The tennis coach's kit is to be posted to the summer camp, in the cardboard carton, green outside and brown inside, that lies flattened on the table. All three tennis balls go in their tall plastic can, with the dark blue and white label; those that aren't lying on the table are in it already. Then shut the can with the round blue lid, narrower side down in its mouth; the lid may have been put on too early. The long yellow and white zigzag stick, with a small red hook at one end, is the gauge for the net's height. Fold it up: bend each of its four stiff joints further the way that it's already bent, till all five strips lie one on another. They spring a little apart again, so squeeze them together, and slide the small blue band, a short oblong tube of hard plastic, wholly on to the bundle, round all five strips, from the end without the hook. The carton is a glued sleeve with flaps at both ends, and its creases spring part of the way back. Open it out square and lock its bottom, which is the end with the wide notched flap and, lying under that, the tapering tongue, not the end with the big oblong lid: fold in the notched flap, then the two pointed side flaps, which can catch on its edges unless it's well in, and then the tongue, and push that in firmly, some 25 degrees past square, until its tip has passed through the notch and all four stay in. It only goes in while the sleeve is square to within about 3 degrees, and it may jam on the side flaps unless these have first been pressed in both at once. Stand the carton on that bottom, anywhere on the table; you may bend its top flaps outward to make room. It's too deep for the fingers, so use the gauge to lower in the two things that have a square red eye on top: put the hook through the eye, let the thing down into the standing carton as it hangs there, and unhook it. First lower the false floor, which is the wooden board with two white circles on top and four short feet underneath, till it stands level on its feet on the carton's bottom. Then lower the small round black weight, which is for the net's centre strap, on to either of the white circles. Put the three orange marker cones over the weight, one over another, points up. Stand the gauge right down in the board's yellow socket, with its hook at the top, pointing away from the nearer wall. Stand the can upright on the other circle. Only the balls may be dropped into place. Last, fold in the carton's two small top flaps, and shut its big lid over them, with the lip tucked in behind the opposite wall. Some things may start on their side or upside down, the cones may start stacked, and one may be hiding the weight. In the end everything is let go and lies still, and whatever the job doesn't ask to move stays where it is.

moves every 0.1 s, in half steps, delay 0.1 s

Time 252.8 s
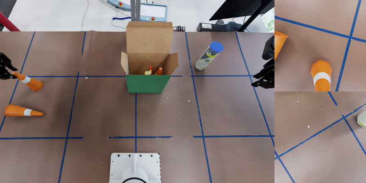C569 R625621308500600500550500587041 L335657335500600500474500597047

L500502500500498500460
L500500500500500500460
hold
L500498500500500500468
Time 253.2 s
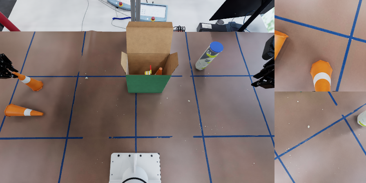C569 R625621308500600500550500587041 L335658335500600500474500597027

L500498500500500500479
L500498500500500500479
L500498500500500500479
L500472500
L500446500
L524406495500504500490
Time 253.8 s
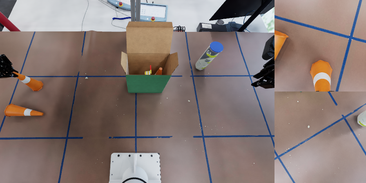C569 R625621308500600500550500587041 L335657334500600500474500597022

L548372494500508498490
L595364486500514498490
L635366478500518498490
L671382473502522500490
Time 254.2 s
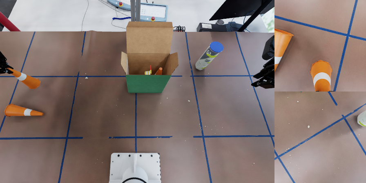C569 R625621308500600500550500587041 L340645334500600500476500597022

L695398468502524500490
L711416463502528500490
L719426461500530500490
L723434460500530500490
